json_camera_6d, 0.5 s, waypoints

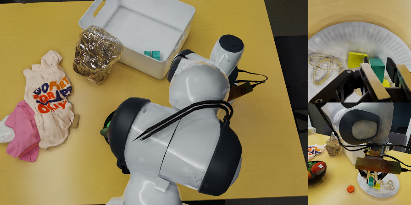R 211 -26 1074, 0 40 92, -91 37 -17, 34. Camera 1014, 0 -40 -92
{"arm": {"position": [0.211, -0.026, 1.074], "rotation": [0.407, 0.837, -0.366, -0.913, 0.372, -0.166], "gripper": 0.034}}

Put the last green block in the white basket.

{"arm": {"position": [0.209, -0.023, 1.077], "rotation": [0.394, 0.840, -0.372, -0.919, 0.363, -0.154], "gripper": 0.035}}
